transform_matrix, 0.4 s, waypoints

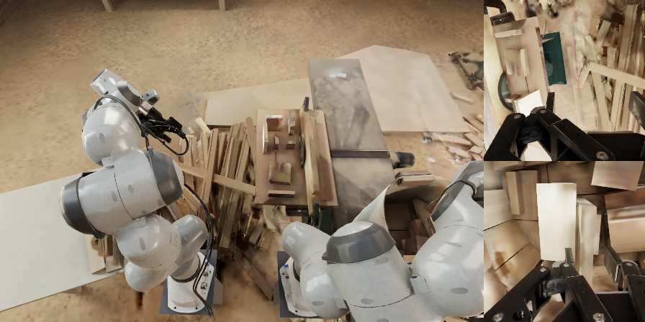R 24 -645 333, -26 2 -97, 96 -9 -26, 38. L 440 281 298, -8 -52 -85, 14 84 -53, 80. Camera -153 -11 1127, 51 3 -86, 3 -100 -2
right matrix: 0.088 0.962 -0.257 0.024 0.996 -0.087 0.016 -0.645 -0.007 -0.257 -0.966 0.333; gripper: 0.038
left matrix: -0.987 0.139 -0.076 0.440 0.158 0.839 -0.521 0.281 -0.009 -0.526 -0.850 0.298; gripper: 0.080

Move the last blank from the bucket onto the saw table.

right matrix: 0.087 0.963 -0.256 0.016 0.996 -0.087 0.013 -0.646 -0.010 -0.256 -0.967 0.301; gripper: 0.000
left matrix: -0.987 0.139 -0.076 0.440 0.158 0.840 -0.520 0.281 -0.009 -0.525 -0.851 0.299
